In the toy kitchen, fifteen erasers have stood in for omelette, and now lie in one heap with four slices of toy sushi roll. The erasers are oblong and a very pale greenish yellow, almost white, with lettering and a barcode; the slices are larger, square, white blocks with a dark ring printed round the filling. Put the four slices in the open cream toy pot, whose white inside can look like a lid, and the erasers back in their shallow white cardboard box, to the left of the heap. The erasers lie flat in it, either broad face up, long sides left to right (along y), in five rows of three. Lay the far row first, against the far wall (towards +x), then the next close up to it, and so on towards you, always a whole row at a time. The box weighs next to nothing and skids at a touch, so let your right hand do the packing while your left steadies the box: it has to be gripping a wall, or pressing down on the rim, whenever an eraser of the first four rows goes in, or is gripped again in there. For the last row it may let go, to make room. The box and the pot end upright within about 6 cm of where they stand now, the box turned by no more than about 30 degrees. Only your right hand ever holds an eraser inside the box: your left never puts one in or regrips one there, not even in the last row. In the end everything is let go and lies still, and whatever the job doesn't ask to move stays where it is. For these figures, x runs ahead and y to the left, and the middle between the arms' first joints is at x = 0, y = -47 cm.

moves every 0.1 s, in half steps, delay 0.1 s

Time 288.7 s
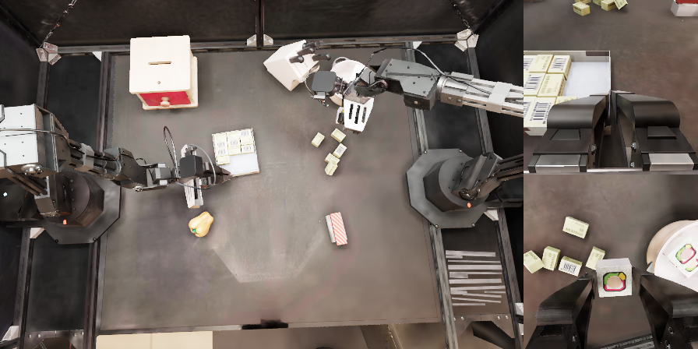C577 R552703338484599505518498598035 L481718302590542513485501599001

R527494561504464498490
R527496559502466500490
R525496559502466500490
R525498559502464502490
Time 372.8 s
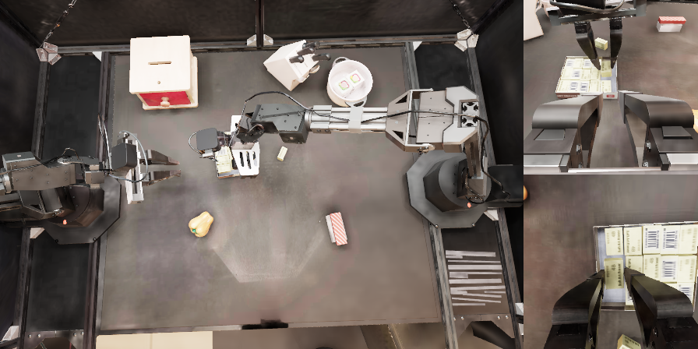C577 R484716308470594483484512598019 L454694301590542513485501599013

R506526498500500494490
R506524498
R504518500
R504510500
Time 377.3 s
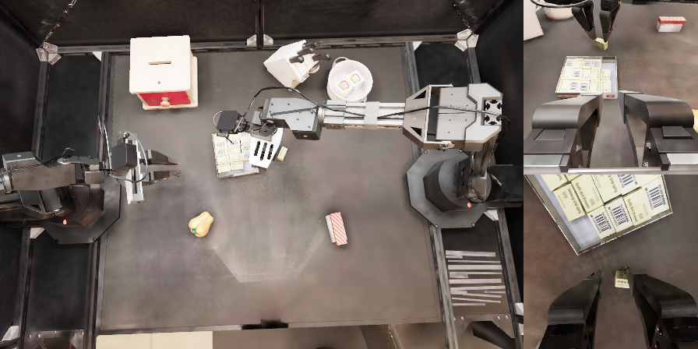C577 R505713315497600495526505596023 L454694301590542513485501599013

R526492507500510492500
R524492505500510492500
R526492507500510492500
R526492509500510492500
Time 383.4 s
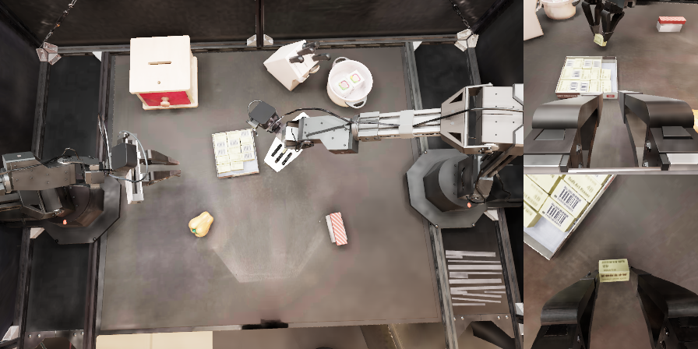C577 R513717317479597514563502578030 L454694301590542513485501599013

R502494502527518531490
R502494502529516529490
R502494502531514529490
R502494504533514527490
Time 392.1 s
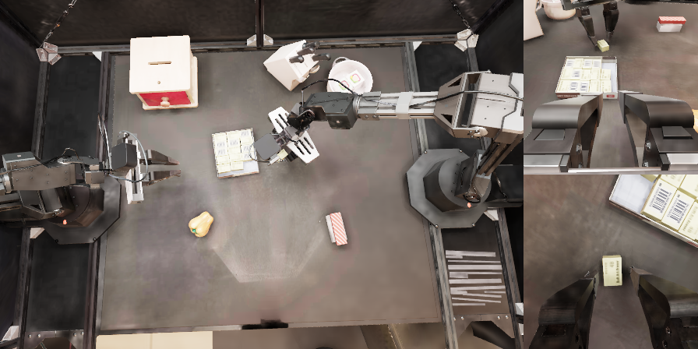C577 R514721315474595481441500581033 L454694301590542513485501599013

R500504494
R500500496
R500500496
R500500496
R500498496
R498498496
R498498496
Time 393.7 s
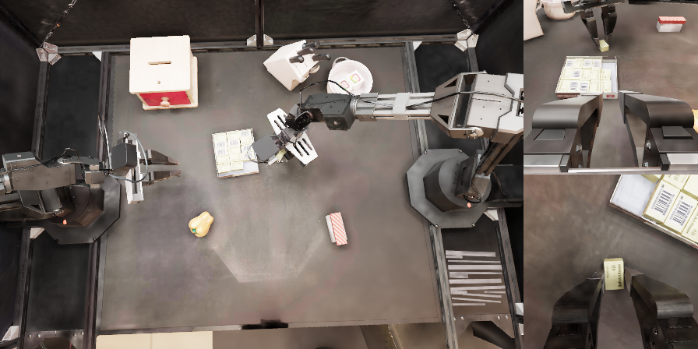C577 R513722315475595481441500581019 L454694301590542513485501599013

R504500500500500500492
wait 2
R502470500502500506490
R500440500505500512490
R484432491502514508490
R471442479496528498490
R455462466492534494490
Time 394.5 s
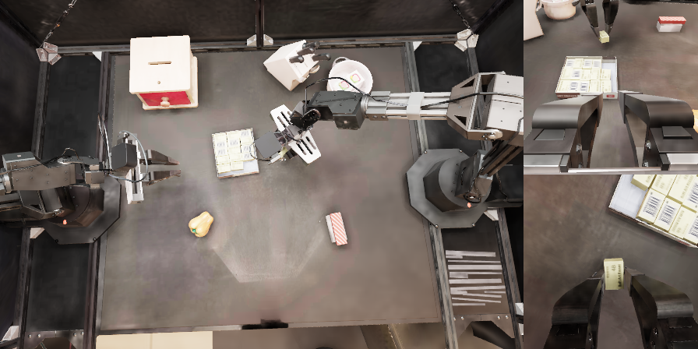C577 R513714314472594483446499584019 L454694301590542513485501599013

R442468461490536496490
R437484469490536498490
R439496479490532498490
R448500490494524500490
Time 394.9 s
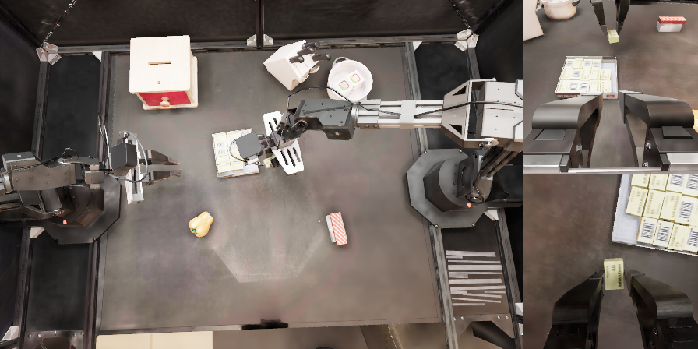C577 R505710307472594484467506594019 L454694301590542513485501599013

R456504500496516500490
R462508506496512502490
R467510511498510502490
R469508511498508502490
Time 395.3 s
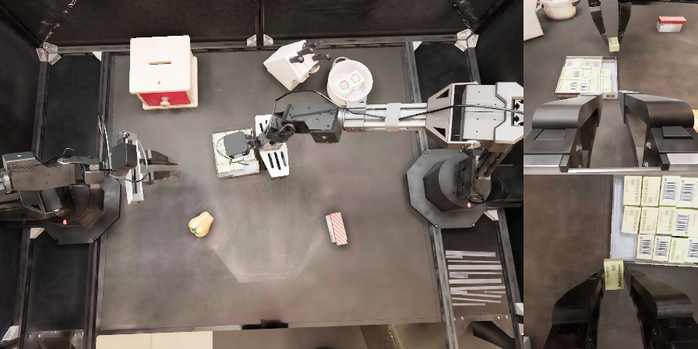C577 R499711306471594483476510597019 L454694301590542513485501599013

R471506513498508502490
R473504513498508502490
R473504513498508502490
R473502515498508502490
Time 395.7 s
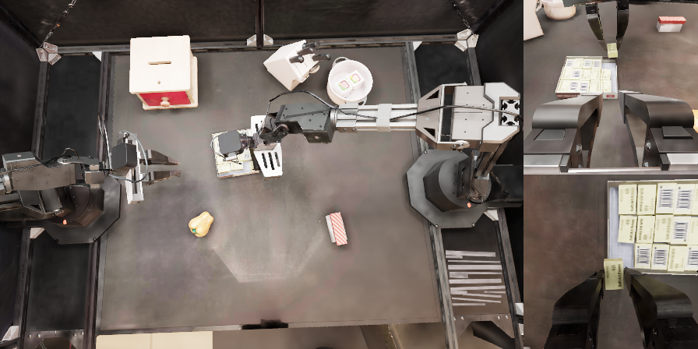C577 R496713307471594483480511597019 L454694301590542513485501599013

R479502513500508502490
R485500513500506502490
R487498511
R487496513
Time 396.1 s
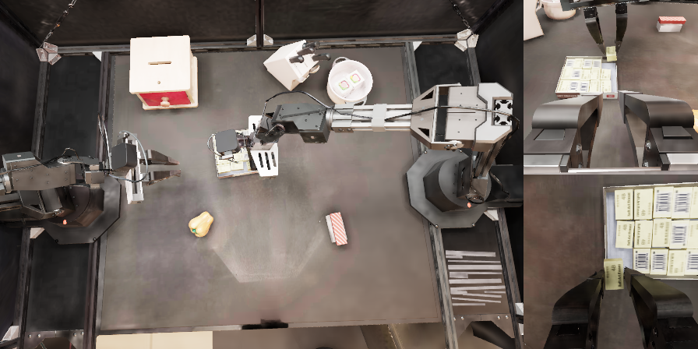C577 R495714307471594483482512598019 L454694301590542513485501599013

R487496511
R487496513
R492498510
R496498506
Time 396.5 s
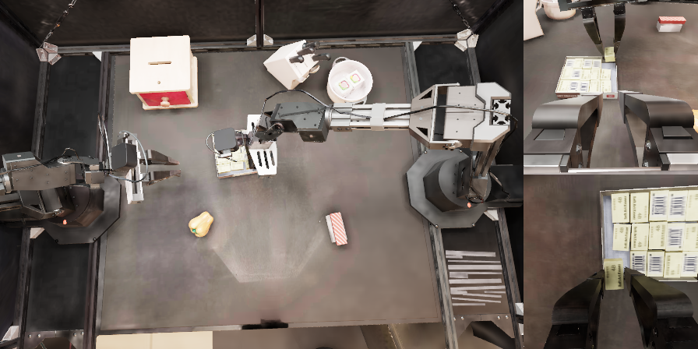C577 R494714308470594483483512598019 L454694301590542513485501599013

hold
hold
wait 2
R496504504
R494510506500502500490
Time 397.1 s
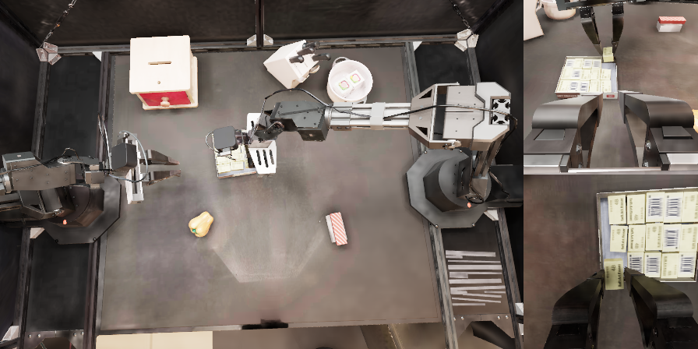C577 R493714308469594484483512598019 L454694301590542513485501599013

R498516504
R500518504500502496490
R500512502
R502512500
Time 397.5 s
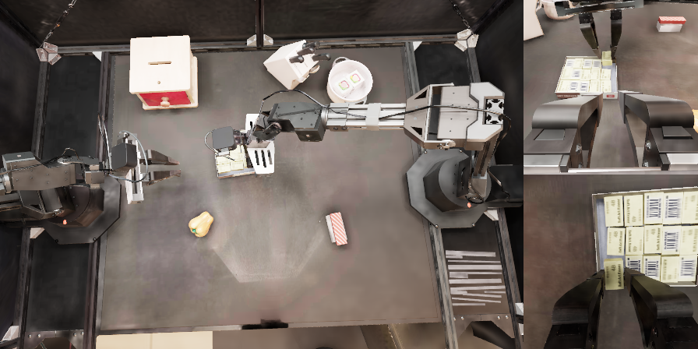C577 R493716309470594484484512598019 L454694301590542513485501599013

R502514498498500498490
R502510500
R502510500
R502510500500498498490
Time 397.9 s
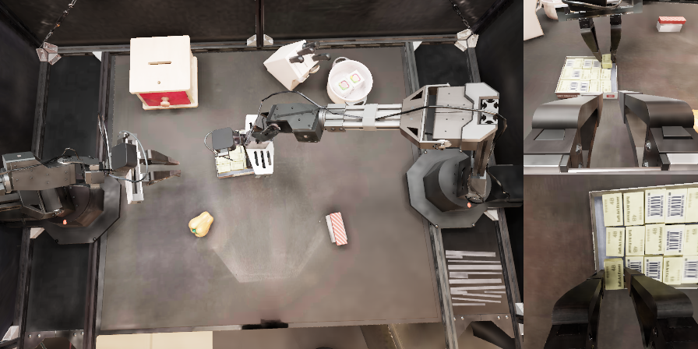C577 R493718309471594484485512598019 L454694301590542513485501599013

R502510500
R502506500
hold
hold
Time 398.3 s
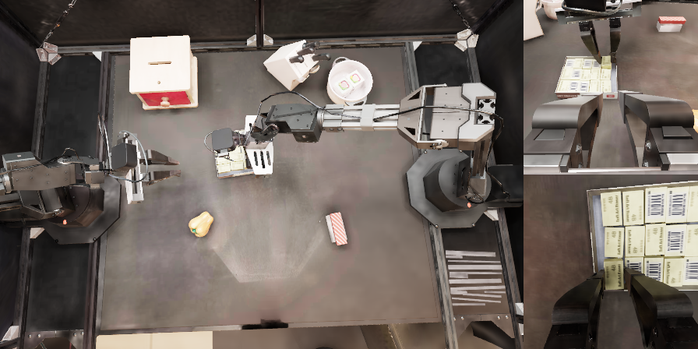C577 R493719309472594484485513598019 L454694301590542513485501599013

hold
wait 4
R500498504
R498498508500502500490
R498498508
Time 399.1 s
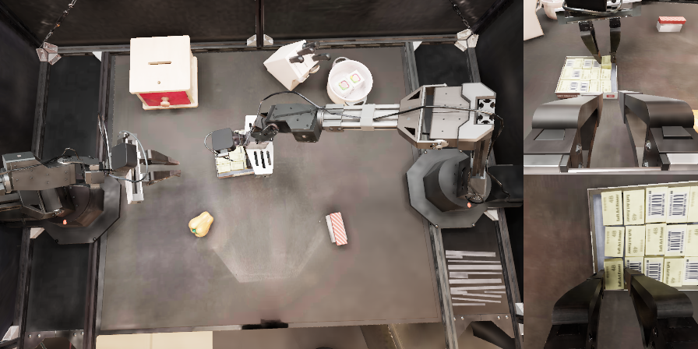C577 R493719309472595484484512598019 L454694301590542513485501599013

R500502506
hold
hold
hold
R500502500498502500514
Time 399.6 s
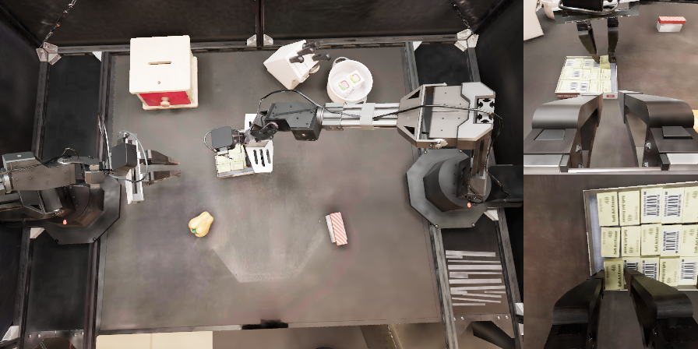C577 R492719310472595484485512598019 L454694301590542513485501599013

R500500500500502500505
hold
hold
hold
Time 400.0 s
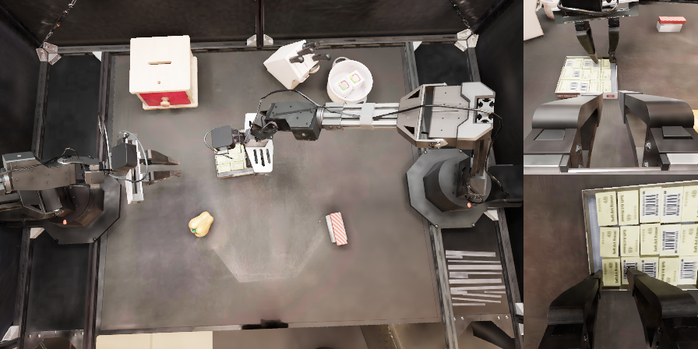C577 R492719311472595484485512598023 L454694301590542513485501599013

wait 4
R502486500500500502500
R500472500500500504500
R514456503502500506500
R528444503502502506500
R536454504505500514500
R538472506507500518500
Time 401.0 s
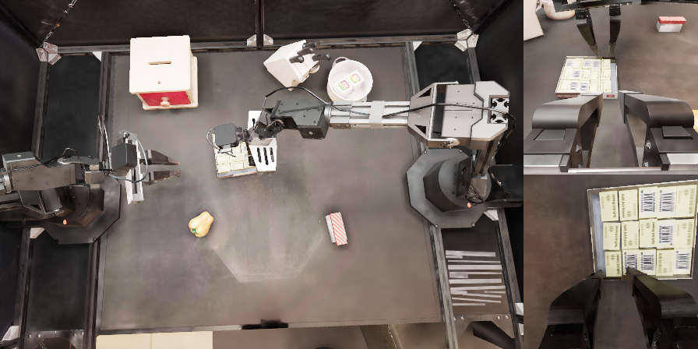C577 R495714310469594485485511598023 L454694301590542513485501599013

R534486506507500520500
R520490503505500514500
R518492503504502510500
R518492503504500510500
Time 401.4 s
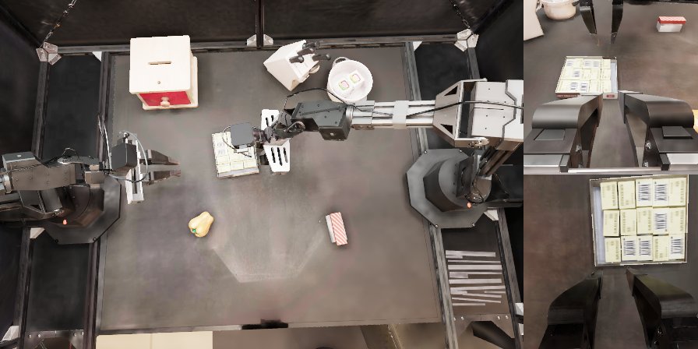C577 R499712311460591488484506599023 L454694301590542513485501599013

R520492503505500512500
R520492503505500512500
R522494503505500512500
R518494503504500510500
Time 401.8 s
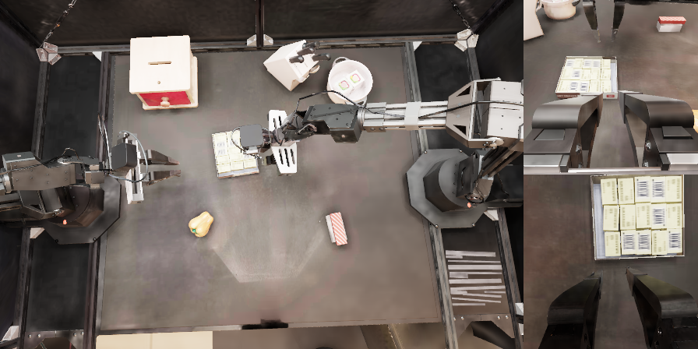C577 R502711311454588491484502599023 L454694301590542513485501599013

R512494501
R508496500
R506498502
R506498500
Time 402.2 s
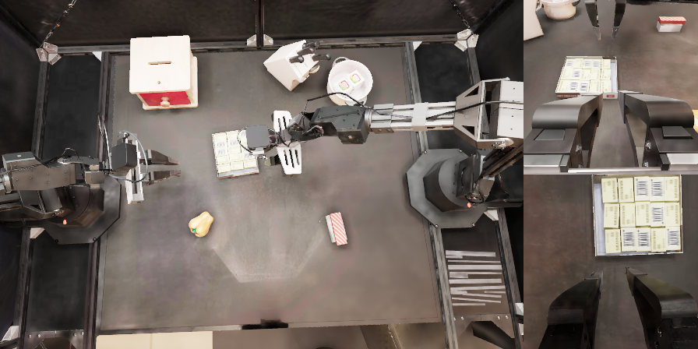C577 R503711311451587492483500599023 L454694301590542513485501599013

R506498502
R506498502
hold
hold
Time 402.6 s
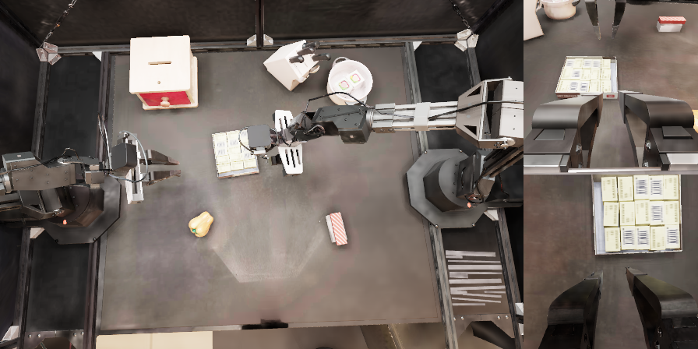C577 R503711311451587492484500599023 L454694301590542513485501599013

hold
hold
hold
hold
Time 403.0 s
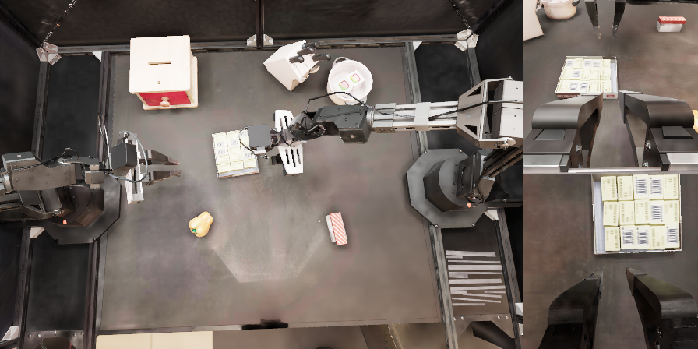C577 R503711311451587492484500599023 L454694301590542513485501599013

hold
hold
hold
hold
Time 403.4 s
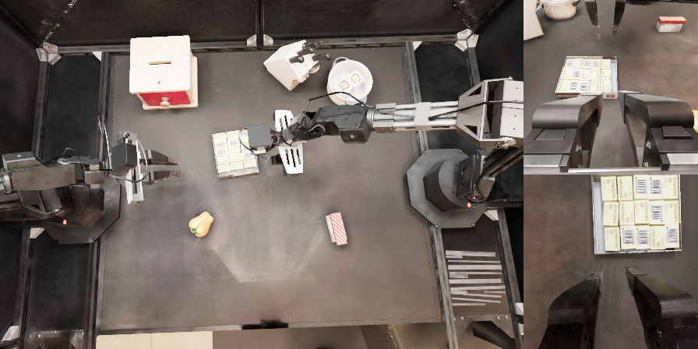C577 R503710311451587492484500599023 L454694301590542513485501599013

hold
hold
hold
hold
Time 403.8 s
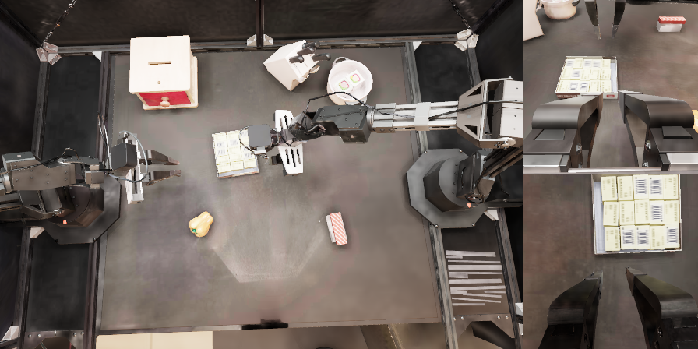C577 R504710311451587492484500599023 L454694301590542513485501599013

done
